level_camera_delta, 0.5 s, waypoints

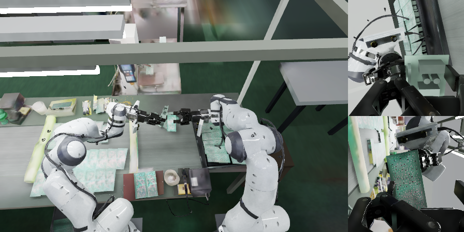R -2 1022 691, -100 1 -5, -1 -100 0, 88. L -66 1050 675, 95 29 -12, -26 94 20, 60. Camera 1250, 0 82 57, 100 0 0

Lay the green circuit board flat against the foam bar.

R501500500500500500500 L507482483487485479460
